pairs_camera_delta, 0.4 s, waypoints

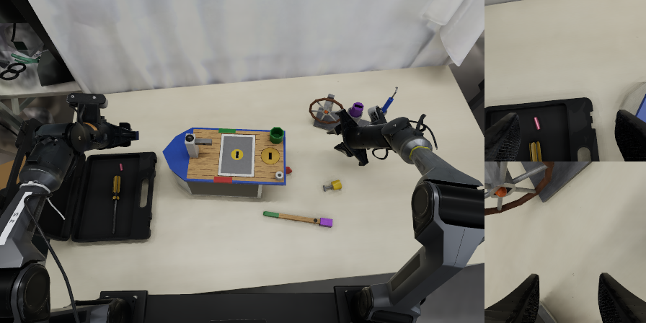R 272 -65 873, -36 -2 93, 47 86 20, 43. L -318 -71 744, -2 -14 99, 100 2 2, 71. Camera 866, -1 -44 -90

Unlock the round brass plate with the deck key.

R: position x=+26 y=+89 z=-2 rotation rx=-30.7 ry=-7.1 rz=+14.4 grip=+1 | L: position x=+17 y=-61 z=-30 rotation rx=+25.9 ry=-5.9 rz=+11.9 grip=+1
